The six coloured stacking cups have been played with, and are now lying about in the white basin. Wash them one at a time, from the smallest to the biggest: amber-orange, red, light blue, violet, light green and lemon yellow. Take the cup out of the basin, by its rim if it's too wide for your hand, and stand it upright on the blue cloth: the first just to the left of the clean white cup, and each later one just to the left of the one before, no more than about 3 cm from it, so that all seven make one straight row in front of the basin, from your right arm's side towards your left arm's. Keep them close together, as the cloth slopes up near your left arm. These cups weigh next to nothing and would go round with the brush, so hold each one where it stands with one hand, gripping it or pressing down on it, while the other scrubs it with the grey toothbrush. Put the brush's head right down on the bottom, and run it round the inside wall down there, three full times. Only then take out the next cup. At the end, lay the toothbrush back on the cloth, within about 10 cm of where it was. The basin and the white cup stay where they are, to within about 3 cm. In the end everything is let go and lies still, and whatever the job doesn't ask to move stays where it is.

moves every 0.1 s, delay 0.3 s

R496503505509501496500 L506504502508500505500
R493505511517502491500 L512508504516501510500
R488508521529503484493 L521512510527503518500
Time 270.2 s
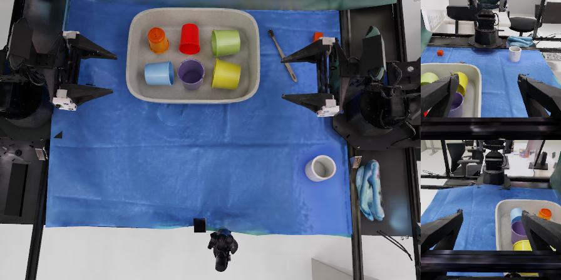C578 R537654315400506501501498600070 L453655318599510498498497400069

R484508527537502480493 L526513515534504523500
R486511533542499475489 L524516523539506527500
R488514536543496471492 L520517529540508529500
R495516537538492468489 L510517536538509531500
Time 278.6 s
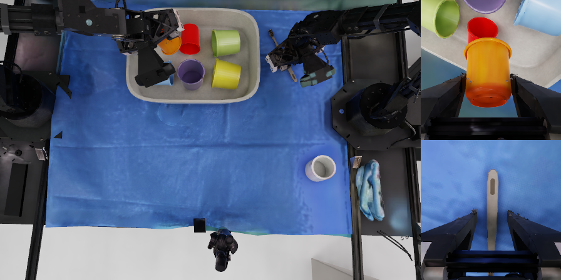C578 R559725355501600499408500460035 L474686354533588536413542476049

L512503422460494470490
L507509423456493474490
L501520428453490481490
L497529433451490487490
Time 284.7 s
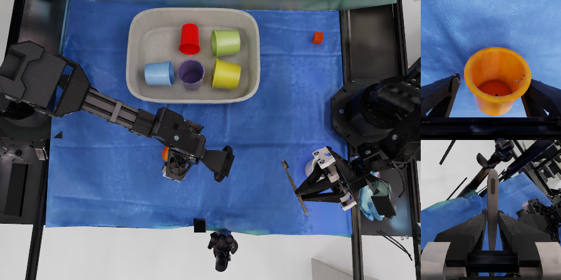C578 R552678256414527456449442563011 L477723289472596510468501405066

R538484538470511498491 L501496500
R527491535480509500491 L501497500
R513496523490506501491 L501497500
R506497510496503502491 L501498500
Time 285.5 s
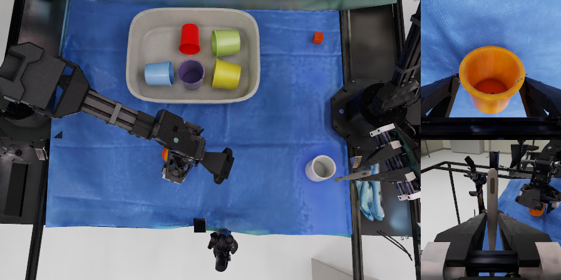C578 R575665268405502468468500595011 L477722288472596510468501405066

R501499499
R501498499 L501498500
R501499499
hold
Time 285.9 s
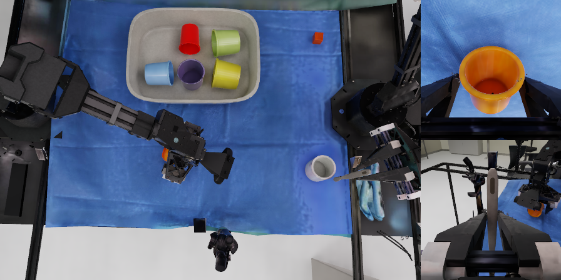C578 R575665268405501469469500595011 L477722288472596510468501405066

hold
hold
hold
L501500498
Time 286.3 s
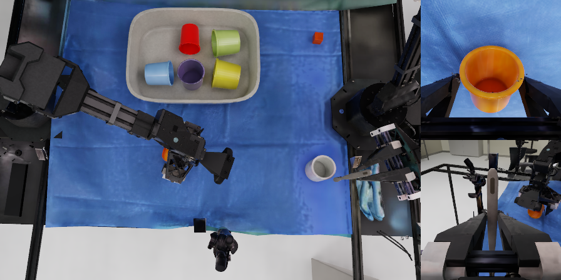C578 R575664268405501469469500595011 L477722288473596510468501405066

L502500495
L502501497
L500502497
L499504498
L498505498
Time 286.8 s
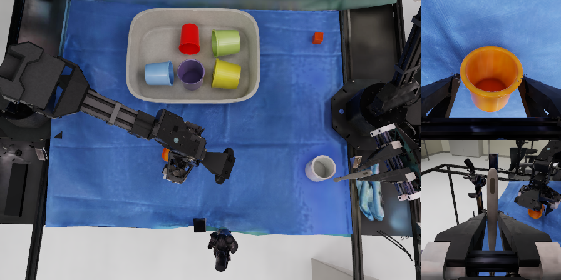C578 R576664268405501469469500595011 L478721288473596510468501405066

L498505499
L498504498
L498504499
L498504500
L499504501501501501460
L499504501501501501460
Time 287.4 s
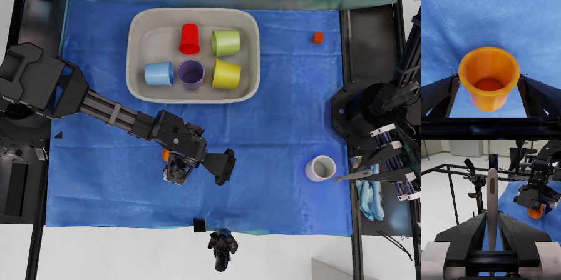C578 R576664268405501469469500595011 L478721287474596510468501405066

L499504501500501501460
L499503500500501501460
L499503501500500501460
L499502501500500501460
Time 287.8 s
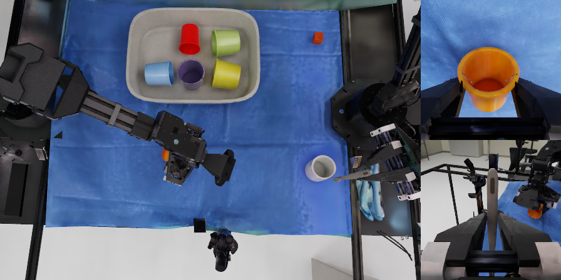C578 R576664268405501469469500595011 L478721287474596510468501405048

L499502501
L499502500
L499502501
L499503500
L499502500
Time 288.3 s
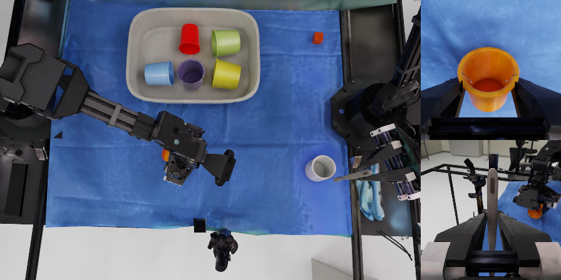C578 R576664268405501469469500595011 L478721287473596511468501405048

L499502501
L499502500
L500502501
L500502501
L499502501
L499502501
L499502501
L500502500
L500497501
L499492501
L504477500499500498490
L508461498498500495490
L534461492493499480490
L560464487487498465490
L577470487485497458490
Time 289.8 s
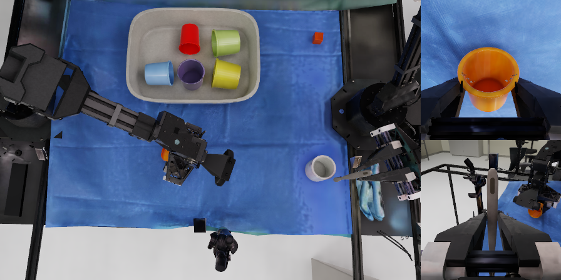C578 R575664268405501469469500595011 L477719287471595511468501405048

L581470489485496457490
L581472493486495459490
L581470494487496460490
L581472496488496462490
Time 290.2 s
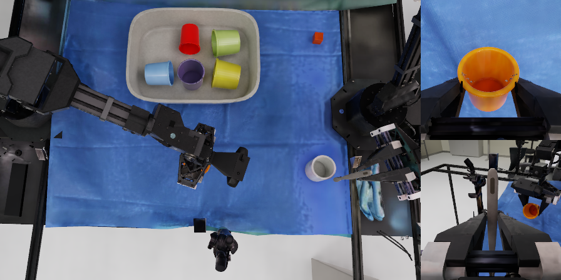C578 R575664268405501469469500595011 L496714282506600498469500405048

L582476497489495463490
L582478500490495463490
L582476501490495463490
L577483505491495463490
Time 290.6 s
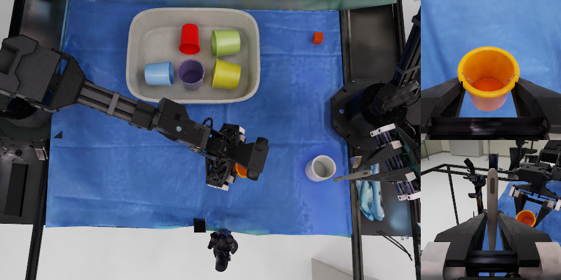C578 R575664268405501469469500595011 L523709278549586485472499404048

L571491509491494464490
R493502503500503500491 L545506508494496476490
R486504507500507500491 L523514508497498487490
R474506513501512500491 L510508505498499493490
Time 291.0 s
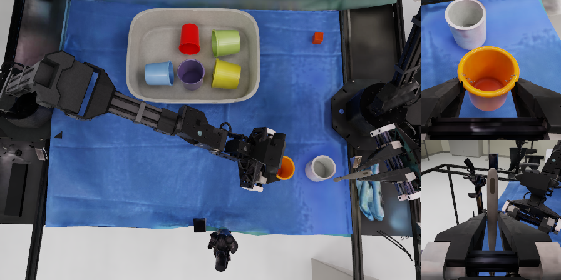C578 R575664268405501469469500595011 L550709276579557480476499403048

R467508518501516500491 L507500505499500495490
R462510520501519500491 L506491505499499496490
R462511520501519501491 L505491505500499497490
R469508516501516500491 L505490506
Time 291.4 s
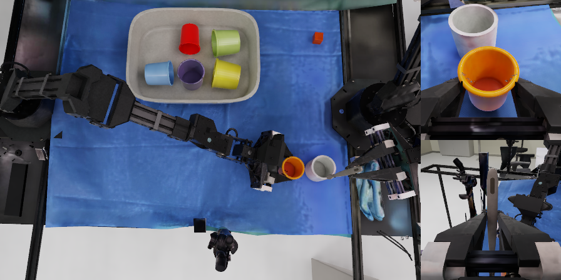C578 R570666270403501478478500597011 L557717277587546479478498403048

R476506512500512500491 L504490505
R487501505499506500491 L504490505
R493499502499503500491 L504491505
R498497498 L504491505
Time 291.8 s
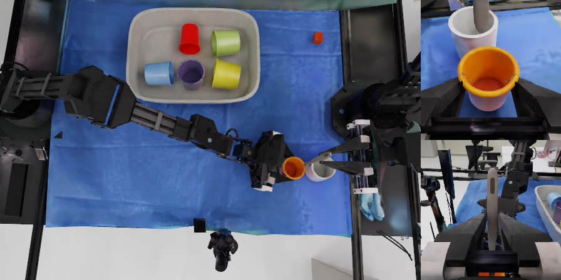C578 R558670278400501499499498600011 L557717277587544479478499403048

R499498498 L504491505
R499497499 L503492503
R499497499 L502493501
R499498499 L501493498
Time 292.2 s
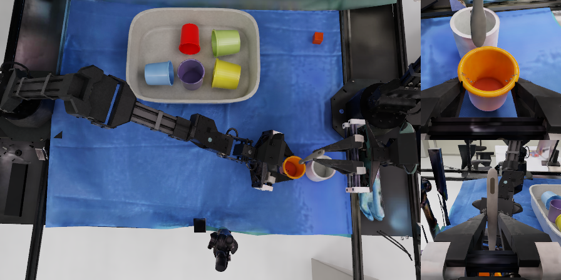C578 R556670279400501502502498600011 L558717278587544480478499402048

R499498500 L500494497
L500495498
L500495498
L500496498
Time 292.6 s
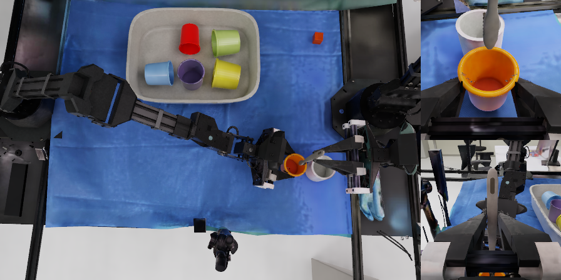C578 R556670278400501503503499600011 L558717279588544480479499402048

L500495497
L500495498
L500496500
L500496499
L500496500
L500496500
L500498500
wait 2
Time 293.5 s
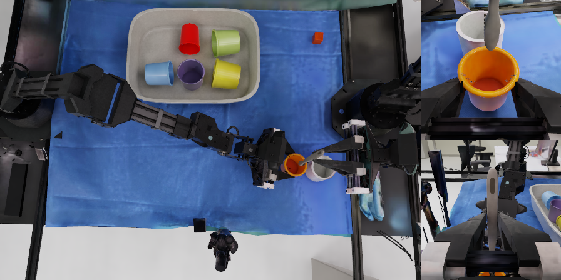C578 R556670278400501503503499600011 L558716279588543480479499402048

hold
L500502499
L501505498499500499490
R502507498 L502507497
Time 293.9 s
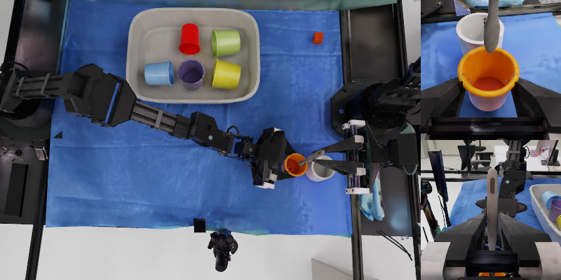C578 R556670278400501503503499600011 L558716279588543480479499402048

R503514497 L502511497
R503526497 L501514496499500500490
R503534499 L500517496
R502541502 L499519496
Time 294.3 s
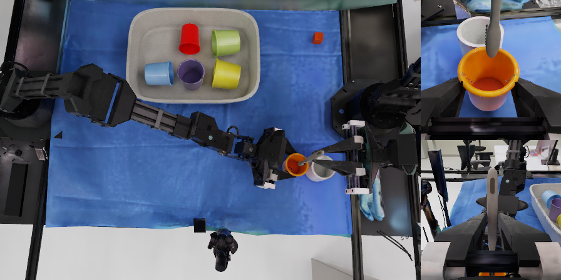C578 R556671278400501503503500600011 L559714278589541480479498402048

R502543504 L498520497
R501534505503500500491 L498521498501501503490
R501525505503499500491 L498519499
R501516506503500500491 L498520498
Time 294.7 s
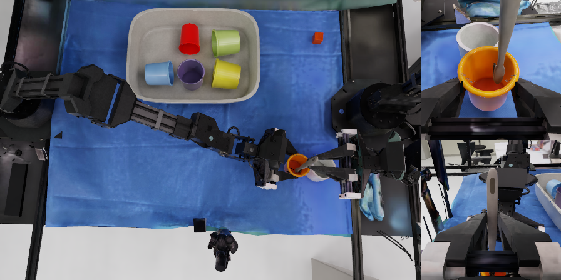C578 R556682276400501504504502600011 L560713278590539480480497402048

R502511506 L499512498
R502506506 L500507499
R501503506 L499504498
R501502506 L499503498
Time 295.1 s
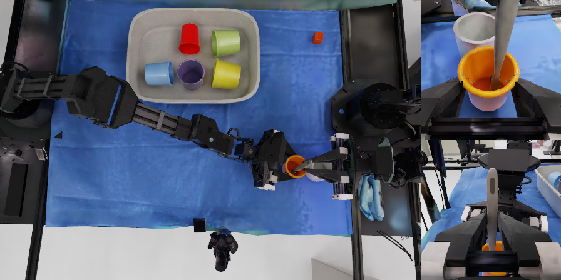C578 R556690276400501504504501600011 L559717278589541480479497402048

R501502505 L499503499
R501502506 L499503499
R501502507 L499503499
R501502505 L499503499
R500502505 L499503499
R500502504 L499502499
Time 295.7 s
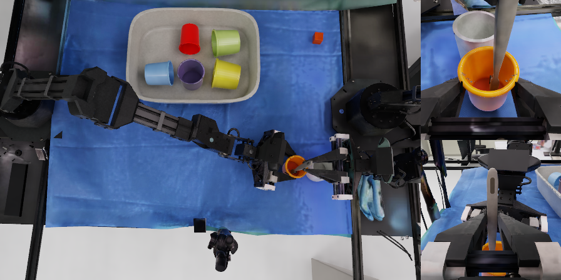C578 R557691276400500503503501600011 L559717278589541480479497402048

R500502504 L499502499
R500501504 L499502499
R500501504 L499502499
R500501503 L499502499
R500502503 L499502499
R500502503 L499502499
R500502503 L500502501
R500501503
R500501503
R500501503 L499502500
R500502503
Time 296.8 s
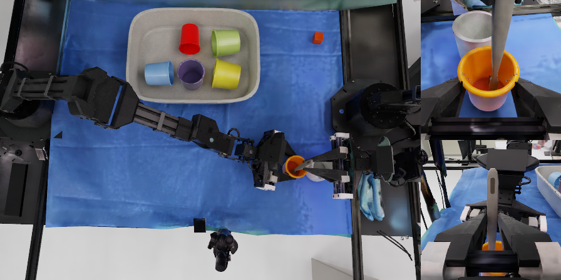C578 R557691277400500503503501600011 L559717277589541480479498402048

R500501503
R500501503
R500501502
R500501503
R500501502
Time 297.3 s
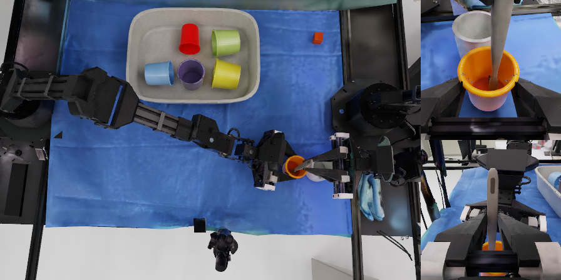C578 R557691277400500503503501600011 L559717277589541480479498402048

R502498501500500500491
R504494499498500499491
R501495497495500500491
R497497492493500501491
R488497495497500503491
R481496500502500504491
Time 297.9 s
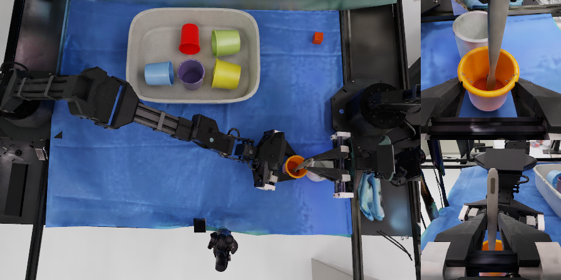C578 R557691277400502504504502600011 L559717277589541480479497402048

R486495508506501503490
R495495513509501502490
R510495509508499500491
R521495505505499499491
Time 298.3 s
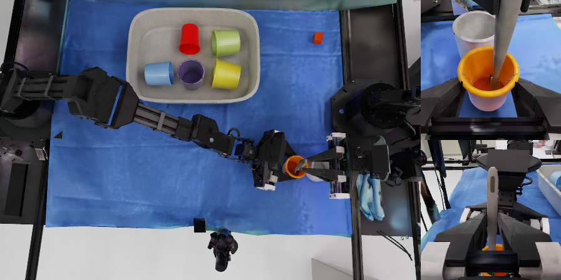C578 R554691277400500503503501600011 L559717277589541480479497402048

R525495497499499499491
R525497494495500498491
R512497489491500499490
R502498485488500501490
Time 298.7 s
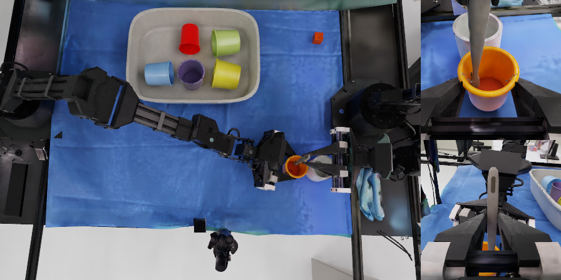C578 R558690280400502503503493600011 L559717277589541480479497402048

R487497486489501503490
R477497488492501504490
R474496496498501504490
R476496502503500504490
